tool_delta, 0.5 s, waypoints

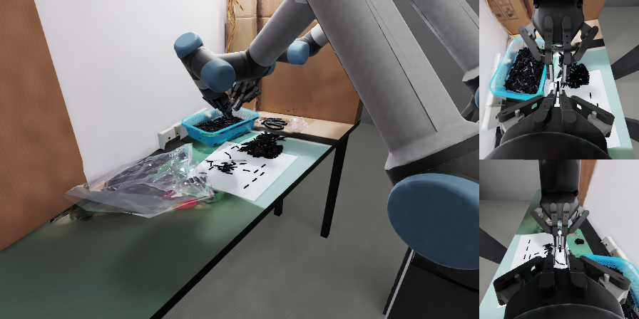R -18 362 1000, -46 64 -61, -80 0 60, 19. L -45 377 964, 32 84 44, 80 1 -60, 5. Camera 549, 0 50 86, 100 0 0

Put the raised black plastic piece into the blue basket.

R497501509501500500501 L501500500500500500495
